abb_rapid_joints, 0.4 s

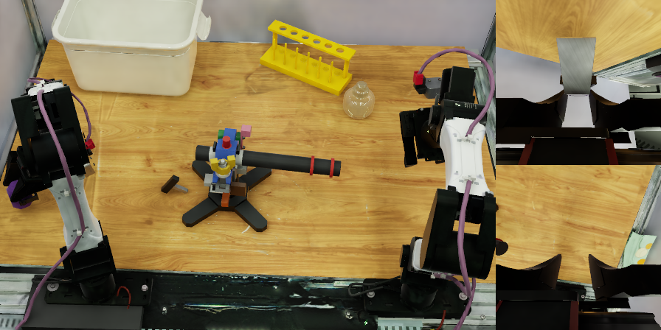R joints -10 59 50 -48 -11 -17, 239 -325 158, 56 9 -82, 17 -99 1, 55. L joints 20 92 55 -56 -29 79, 190 496 91, -22 44 -87, -86 -51 -4, 43. Camera -668 0 1199, 64 2 -77, 3 -100 0
T_ROB_R: MoveAbsJ [-10.0,58.7,50.1,-48.4,-10.6,-16.9], vmax, fine, tool0;
T_ROB_R: g_MoveTo 55.0;
T_ROB_L: MoveAbsJ [20.2,92.3,55.5,-56.2,-29.2,78.7], vmax, fine, tool0;
T_ROB_L: g_MoveTo 43.4;

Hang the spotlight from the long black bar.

T_ROB_R: g_MoveTo 55.5;
T_ROB_L: MoveAbsJ [8.4,91.3,59.6,-56.0,-33.3,63.3], vmax, fine, tool0;
T_ROB_L: g_MoveTo 0.0;
